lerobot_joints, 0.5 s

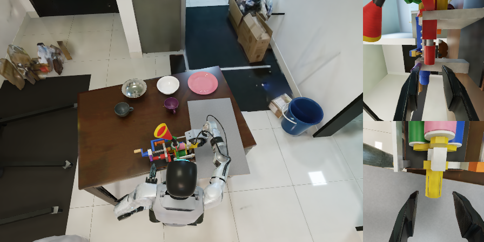R joints -82 -32 73 56 14 -2 85, 349 -77 114, -11 34 -93, 95 30 0, 49. L joints 14 37 -62 -9 45 47 61, 199 156 88, 99 -8 12, 12 5 -99, 30. Camera -181 -16 1235, 51 3 -86, 7 -100 0
{"right_j1.pos": -81.9, "right_j2.pos": -32.2, "right_j3.pos": 72.8, "right_j4.pos": 56.1, "right_j5.pos": 13.9, "right_j6.pos": -2.2, "right_j7.pos": 85.4, "right_grip.pos": 61, "left_j1.pos": 13.7, "left_j2.pos": 37.4, "left_j3.pos": -61.7, "left_j4.pos": -8.9, "left_j5.pos": 45.0, "left_j6.pos": 47.0, "left_j7.pos": 60.9, "left_grip.pos": 38}

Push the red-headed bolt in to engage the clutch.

{"right_j1.pos": -82.0, "right_j2.pos": -32.1, "right_j3.pos": 72.8, "right_j4.pos": 56.2, "right_j5.pos": 13.9, "right_j6.pos": -2.3, "right_j7.pos": 85.4, "right_grip.pos": 61, "left_j1.pos": 8.6, "left_j2.pos": 36.8, "left_j3.pos": -61.2, "left_j4.pos": -9.2, "left_j5.pos": 44.5, "left_j6.pos": 48.0, "left_j7.pos": 56.0, "left_grip.pos": 38}
